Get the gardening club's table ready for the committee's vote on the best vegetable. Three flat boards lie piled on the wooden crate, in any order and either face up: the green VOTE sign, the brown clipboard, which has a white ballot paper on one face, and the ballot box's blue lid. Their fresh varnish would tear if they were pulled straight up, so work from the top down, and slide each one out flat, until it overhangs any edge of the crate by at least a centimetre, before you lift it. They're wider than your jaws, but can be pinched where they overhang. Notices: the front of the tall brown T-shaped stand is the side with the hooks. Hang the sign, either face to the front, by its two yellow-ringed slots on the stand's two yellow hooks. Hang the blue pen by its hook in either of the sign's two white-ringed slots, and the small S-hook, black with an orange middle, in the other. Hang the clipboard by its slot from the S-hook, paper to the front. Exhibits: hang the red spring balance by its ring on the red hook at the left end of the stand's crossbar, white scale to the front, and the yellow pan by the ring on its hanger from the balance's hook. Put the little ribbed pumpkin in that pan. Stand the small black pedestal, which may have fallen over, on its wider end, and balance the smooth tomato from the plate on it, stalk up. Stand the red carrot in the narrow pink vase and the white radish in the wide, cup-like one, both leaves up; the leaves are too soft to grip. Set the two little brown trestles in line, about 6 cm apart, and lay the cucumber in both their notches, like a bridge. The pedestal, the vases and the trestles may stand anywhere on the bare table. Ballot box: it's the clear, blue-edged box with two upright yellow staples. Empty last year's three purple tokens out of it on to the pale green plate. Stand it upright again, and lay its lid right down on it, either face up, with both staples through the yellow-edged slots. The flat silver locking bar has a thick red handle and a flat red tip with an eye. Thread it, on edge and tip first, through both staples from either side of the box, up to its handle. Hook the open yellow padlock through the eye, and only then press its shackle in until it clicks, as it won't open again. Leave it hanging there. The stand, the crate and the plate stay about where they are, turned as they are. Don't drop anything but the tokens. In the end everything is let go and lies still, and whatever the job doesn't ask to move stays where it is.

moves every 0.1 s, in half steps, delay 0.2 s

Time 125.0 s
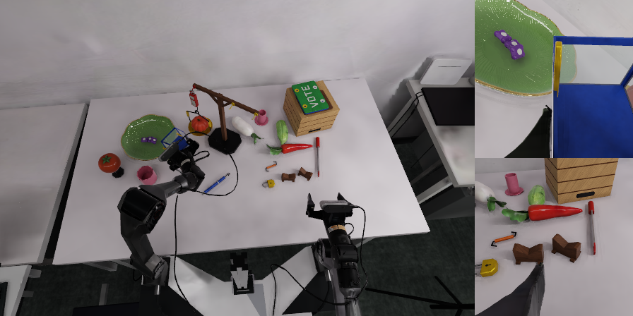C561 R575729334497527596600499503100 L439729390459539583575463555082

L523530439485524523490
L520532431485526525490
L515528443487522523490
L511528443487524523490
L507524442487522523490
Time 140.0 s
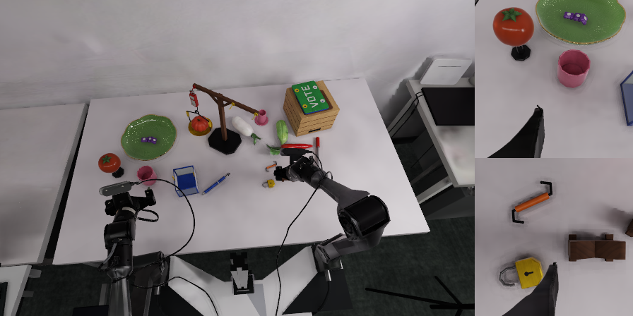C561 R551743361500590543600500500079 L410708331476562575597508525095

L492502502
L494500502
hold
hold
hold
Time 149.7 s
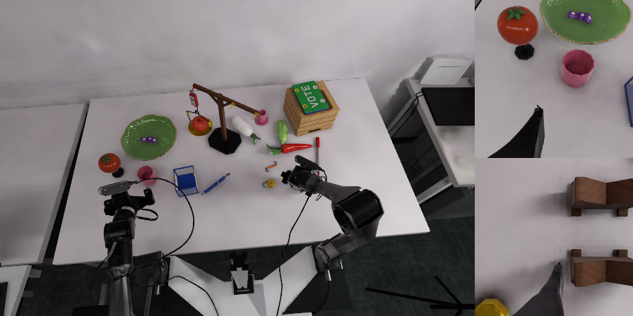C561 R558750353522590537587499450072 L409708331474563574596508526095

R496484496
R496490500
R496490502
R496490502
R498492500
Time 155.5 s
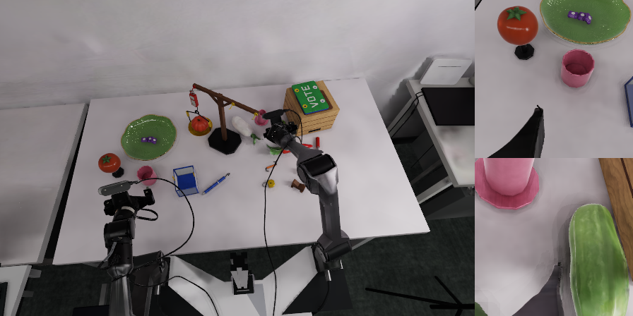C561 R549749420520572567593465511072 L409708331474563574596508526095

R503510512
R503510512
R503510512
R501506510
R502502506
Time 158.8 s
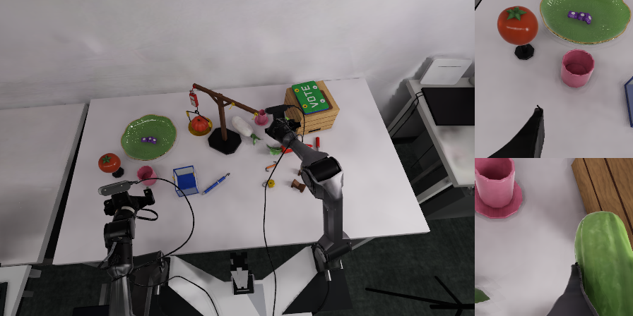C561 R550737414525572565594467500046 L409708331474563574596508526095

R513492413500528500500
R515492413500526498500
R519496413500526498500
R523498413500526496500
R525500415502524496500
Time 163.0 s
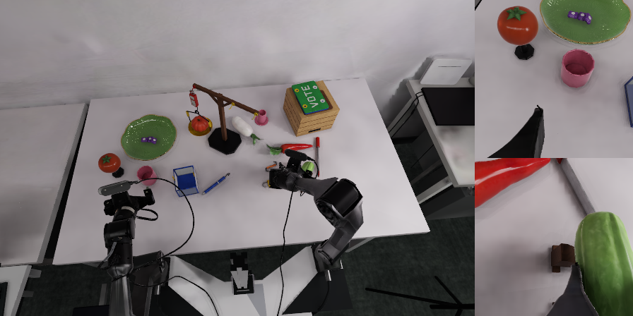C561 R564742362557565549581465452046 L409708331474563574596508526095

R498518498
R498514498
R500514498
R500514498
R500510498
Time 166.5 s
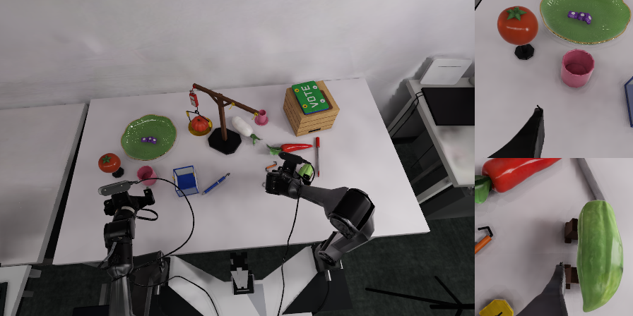C561 R555735355548570553586473457069 L409708331474563574596508526095

R460412528498508538506
R462398534498506542500
R466392544500498540500
R469392552502490538500
R479394563504482532500
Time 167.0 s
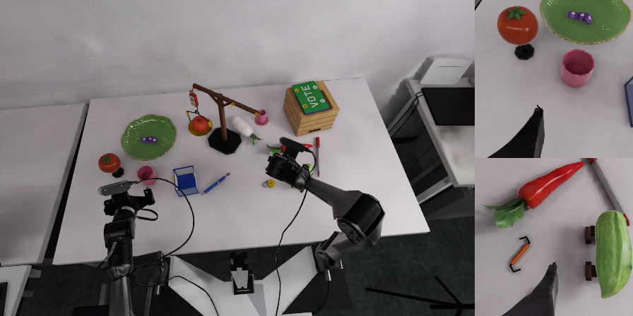C561 R547721361534579551588492453080 L409708331474563574596508526095

R486394571509478527500
R499402584509470517500
R509410595510464509500
R511440597508462500500
R507464595508462494500
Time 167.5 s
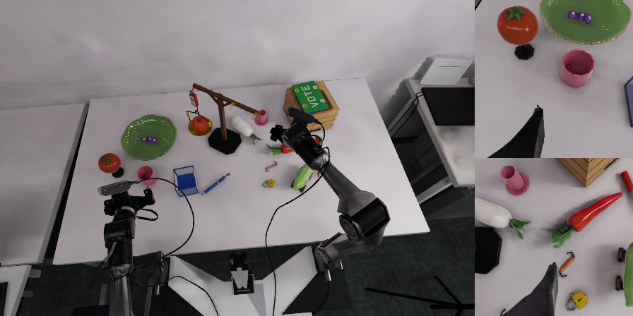C561 R545698375510581558593513465080 L409708331474563574596508526095

R504482580508468494500
R499496584510466493500
R495502592512464493500
R494506580510470495500
R490516580510468495500
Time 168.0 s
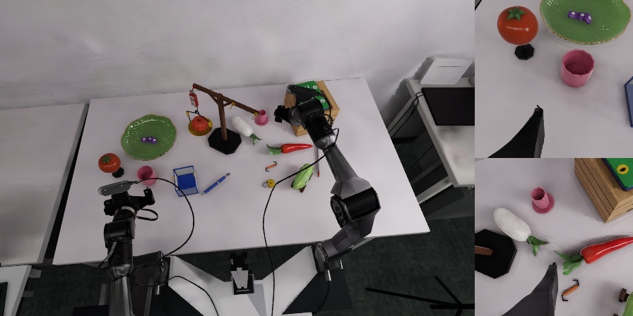C561 R547691391498578562599511489080 L409708331474563574596508526095

R485524583510466495500
R486522571510472495500
R480530571508472496500
R474538573508468496500
R478536567508472496500
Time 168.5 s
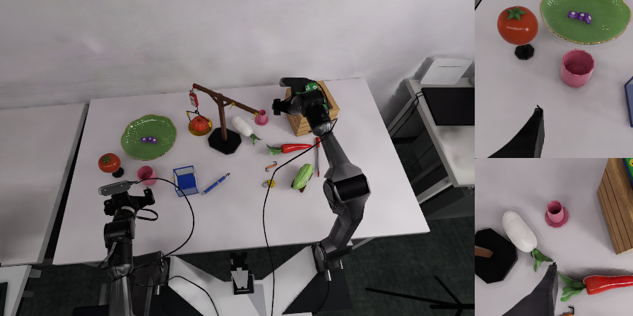C561 R545694405488577563599508510080 L409708331474563574596508526095

R471546562508472498500
R465550562510470499500
R463548560510472501500
R457554556510472501500
R453558550508472502500
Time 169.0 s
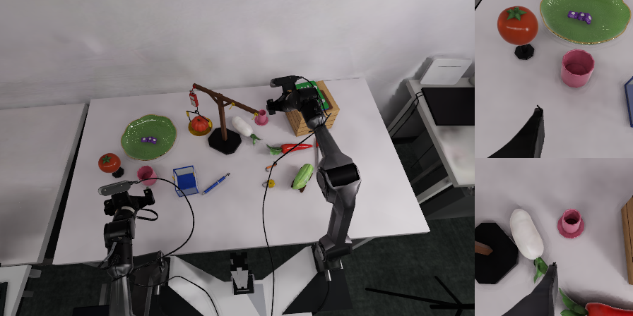C561 R540703416477576561595504531080 L409708331474563574596508526095

R447560547508472502500
R462540536508482502500
R460542532508482504500
R452546529508480504500
R442556531508478506500
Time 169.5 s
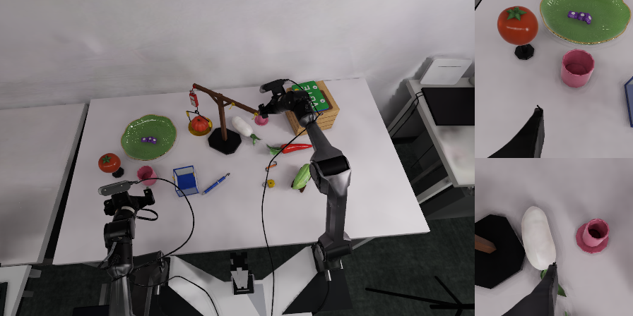C561 R531716424464575556586504550080 L409708331474563574596508526095

R436564527506478506500
R435566522506478506500
R439560519508480506500
R455540516508486506500
R463532514506490506500
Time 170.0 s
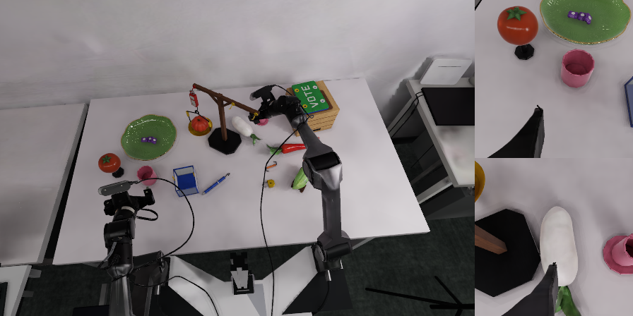C561 R520728427453573550577505564080 L409708331474563574596508526095

R469530512506494504500
R469530512506494504500
R471528510506496504500
R477524509504496504500
R483520509
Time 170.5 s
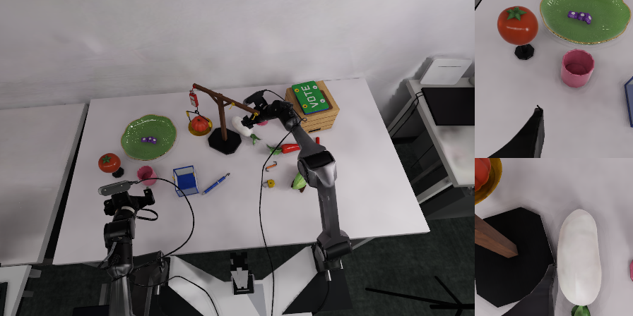C561 R513735428447571546570506571080 L409708331474563574596508526095

R485520509502498502500
R485518511
R485516511504500504500
R485516509504500504500
R491512510
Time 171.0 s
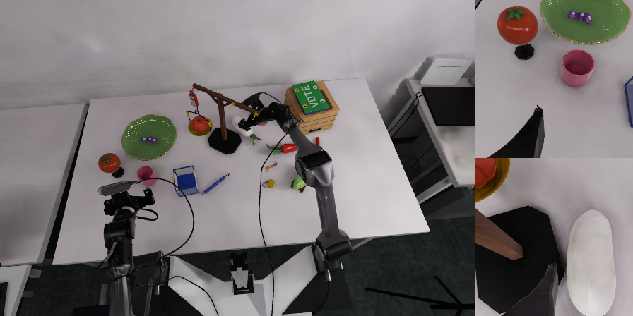C561 R509738428445571544568507573080 L409708331474563574596508526095

R495510510
R499510510
R500510508
R500510508
R500508508
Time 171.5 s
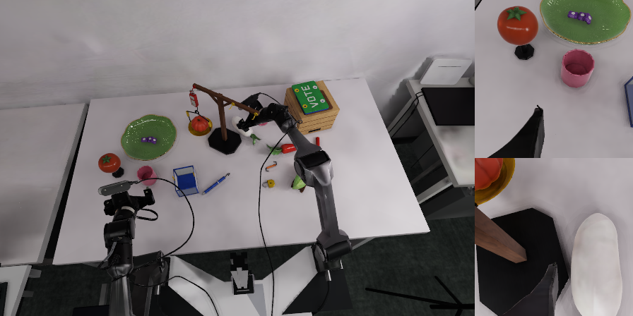C561 R508739428444570544567507574080 L409708331474563574596508526095

R500508506
R500508504
R502504502
hold
hold
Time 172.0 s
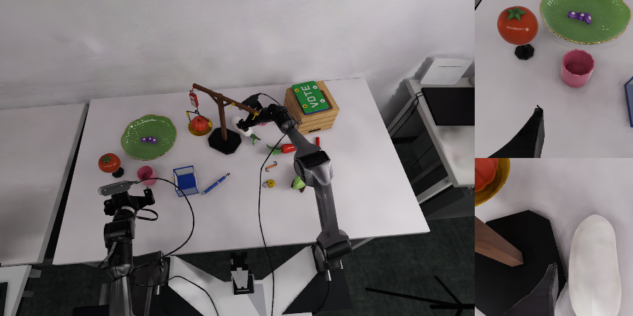C561 R508740429444569546568507573080 L409708331474563574596508526095

hold
R489516509498504498500
R479532519496506496500
R473542525496506496500
R475542523498504496500
R481534517
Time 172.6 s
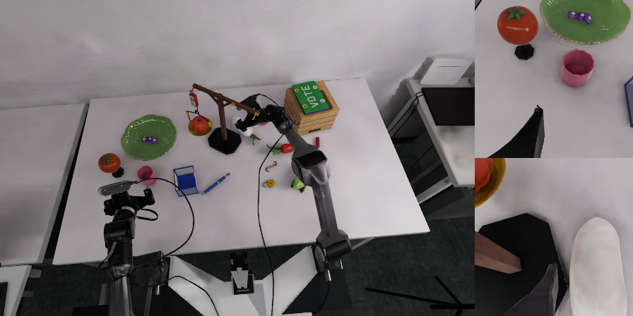C561 R506743431445570546569507572080 L409708331474563574596508526095

R485524513
R487518511
R489514509
R492512508
R496508504
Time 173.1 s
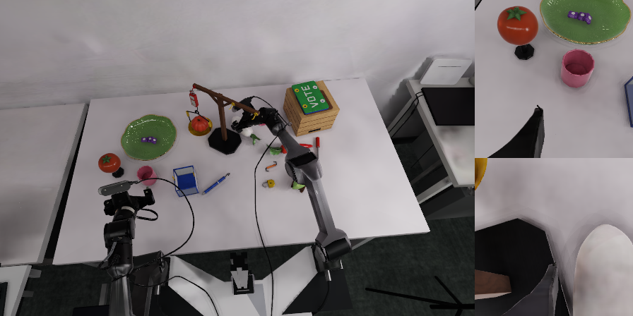C561 R501750434446570547570506571080 L409708331474563574596508526095

R496506504
R496508504
R494508506
R496508502
hold
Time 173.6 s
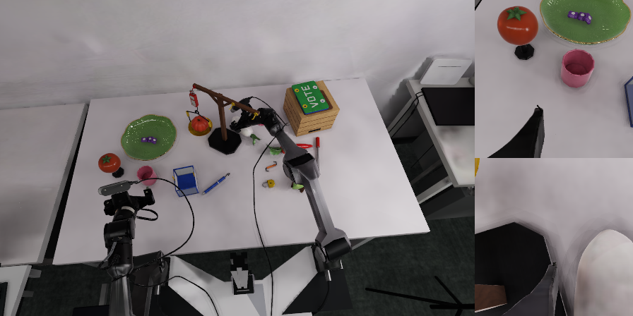C561 R500753436446570547570506571080 L409708331474563574596508526095

hold
R502496500498500498492
R502496500498500498492
R502498498498500498485
R502500498500500498485
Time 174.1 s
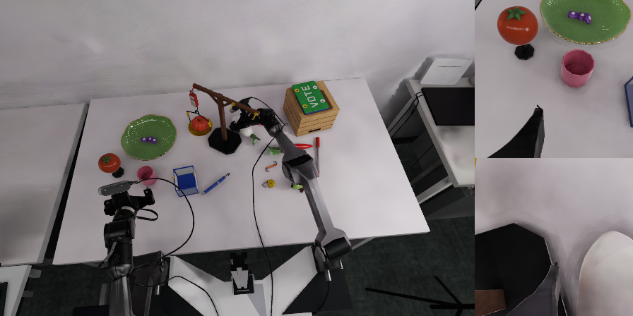C561 R499754436446571546570507571075 L409708331474563574596508526095

R500500500500500500485
R500500500500500500485
R500498500500500500485
R500498500500500500485
R500498500500500500492
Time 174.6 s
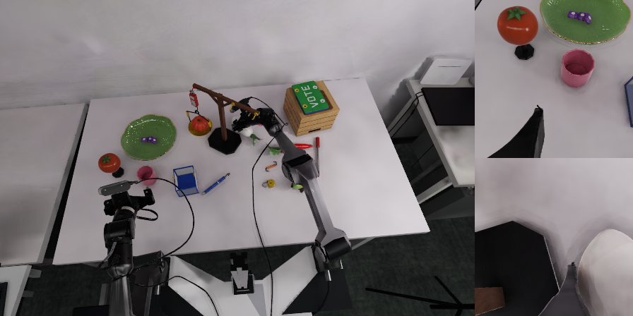C561 R500754436447571546570506571052 L409708331474563574596508526095

R500498500500500500492
R500498500500500500492
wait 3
R500480502506500502490 L519496515506514504492
R502464502510500505490 L536490532512528509492
R506438504514502509490 L550482539517538513490
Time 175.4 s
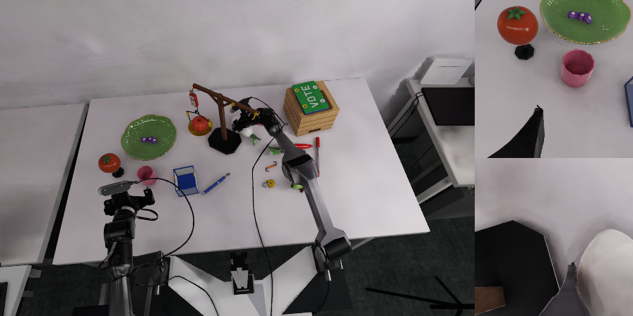C561 R500754436447572546570506571052 L409708331475562574596508526093

R508414506519504513490 L558482535519542515494
R528406502515514515490 L557484525517538513500
R548412499509522517490 L553484517517534513500
R560424497503528516490 L547484511515528511500
R569434492499530516490 L546480505516526509500
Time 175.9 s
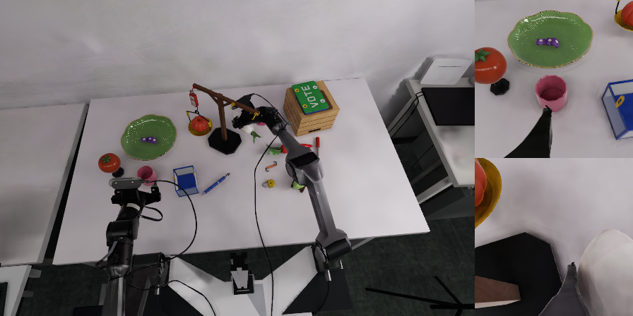C561 R501743434445566551572506570052 L418704338488552585599515504082

R571440482495532518490 L544478502518526509500
R571444476495532518490 L542478500518524509500
R572446470493534518490 L544478496518526509500
R572448464493534520490 L544476494517526511500
R570452460493532520490 L544476492517526511500
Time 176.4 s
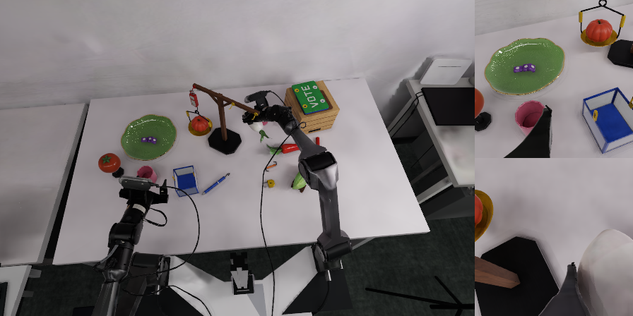C561 R514732429450564559583514555052 L426700340502542591597521488082

R569458454491532520490 L545476490520526509500
R565462449491532520490 L545476490520526509500
R561466447489530519490 L543478490520524507500
R555470441487530521490 L545476488520524507500
R552472435485530523490 L547476487522526505500
